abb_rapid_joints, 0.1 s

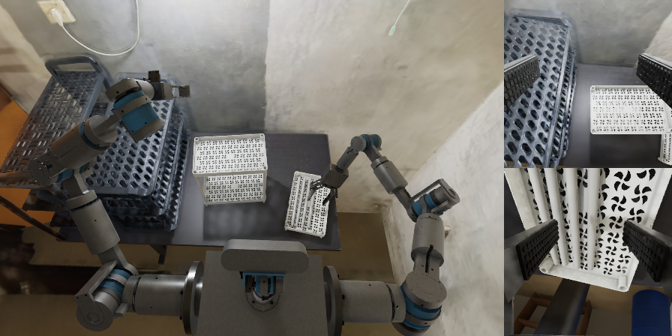R joints -25 63 29 -57 83 96 34, 470 -241 91, -22 30 -93, -19 -95 -26, 66. L joints -46 70 -15 -79 -87 109 -63, 536 288 676, 70 7 -71, 10 -100 0, 92. Camera -105 6 1318, 52 3 -86, 3 -100 -2
T_ROB_R: MoveAbsJ [-25.3,63.4,29.1,-56.7,83.4,95.7,34.3], vmax, fine, tool0;
T_ROB_R: g_MoveTo 65.5;
T_ROB_L: MoveAbsJ [-45.8,70.0,-14.5,-79.5,-86.7,108.8,-63.1], vmax, fine, tool0;
T_ROB_L: g_MoveTo 91.6;

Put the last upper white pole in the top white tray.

T_ROB_R: MoveAbsJ [-24.5,62.2,29.3,-57.5,84.1,96.9,34.4], vmax, fine, tool0;
T_ROB_R: g_MoveTo 93.4;
T_ROB_L: g_MoveTo 93.4;
